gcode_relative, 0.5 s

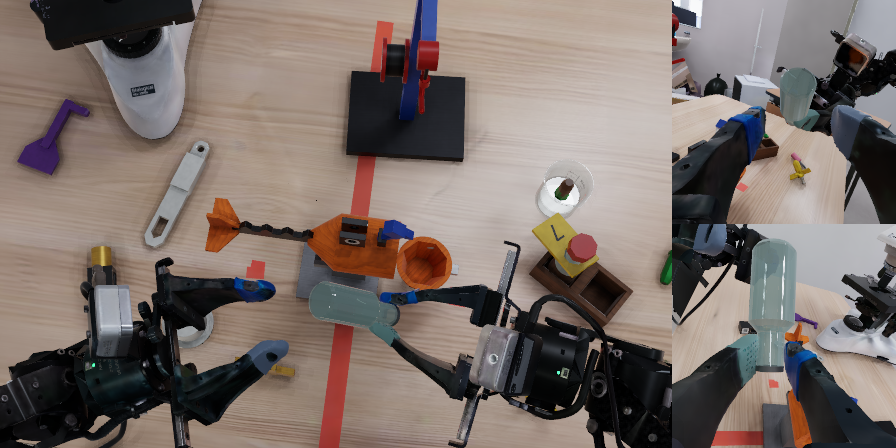R 214 -38 217, 19 98 -6, 94 -16 30, 18. L 194 50 244, 39 -88 28, -91 -32 25, 43. Camera 56 -18 910, 31 4 -95, 12 -99 0

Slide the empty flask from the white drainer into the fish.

T1 G91 G1 X30.3 Y-56.7 Z-41.3 A-23.3 B-8.3 C2.0 S0.0
T2 G91 G1 X20.6 Y12.2 Z-18.6 A22.6 B3.2 C-5.0 S43.6
